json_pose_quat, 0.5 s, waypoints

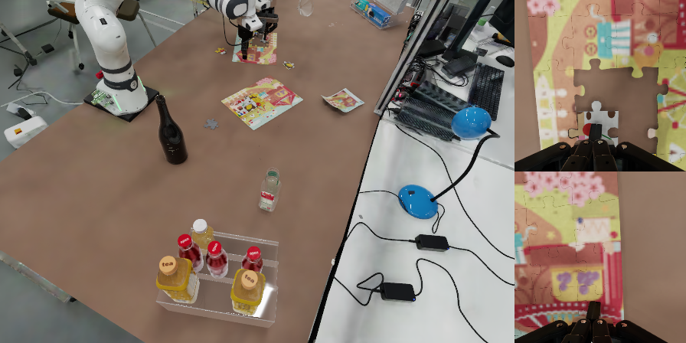R 260 33 16, 0 1 -100, 34 -94 -1, 0. L 273 255 17, 0 0 -100, -92 -39 0, 0. Camera 851 -1140 873, -20 53 -82, 90 44 6
{"right": {"position": [0.260, 0.033, 0.016], "rotation": [0.003, -0.985, -0.173, 0.001], "gripper": 0.000}, "left": {"position": [0.273, 0.255, 0.017], "rotation": [0.001, -0.833, 0.554, 0.001], "gripper": 0.000}}

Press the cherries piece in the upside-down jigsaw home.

{"right": {"position": [0.260, 0.031, 0.005], "rotation": [0.004, -0.985, -0.174, 0.000]}, "left": {"position": [0.271, 0.255, 0.019], "rotation": [0.004, -0.835, 0.550, 0.001]}}
